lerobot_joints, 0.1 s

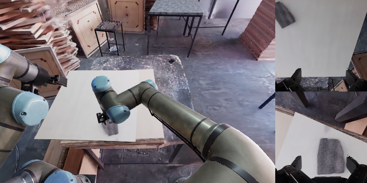R joints 125 -88 109 -112 -91 14, 316 105 187, 1 0 -100, -38 93 0, 88. L joints 73 -126 111 -103 -81 -15, 377 347 419, 47 2 -88, -1 100 2, 88. Camera -60 -54 895, 64 3 -77, 3 -100 -2
{"right_j1.pos": 125.5, "right_j2.pos": -88.0, "right_j3.pos": 108.8, "right_j4.pos": -111.6, "right_j5.pos": -90.9, "right_j6.pos": 13.9, "right_grip.pos": 100, "left_j1.pos": 72.5, "left_j2.pos": -125.7, "left_j3.pos": 111.2, "left_j4.pos": -102.7, "left_j5.pos": -81.3, "left_j6.pos": -14.9, "left_grip.pos": 100}

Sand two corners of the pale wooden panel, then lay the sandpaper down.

{"right_j1.pos": 129.3, "right_j2.pos": -86.0, "right_j3.pos": 108.7, "right_j4.pos": -112.4, "right_j5.pos": -92.0, "right_j6.pos": 16.5, "right_grip.pos": 100, "left_j1.pos": 72.5, "left_j2.pos": -125.7, "left_j3.pos": 111.2, "left_j4.pos": -102.7, "left_j5.pos": -81.3, "left_j6.pos": -14.9, "left_grip.pos": 100}
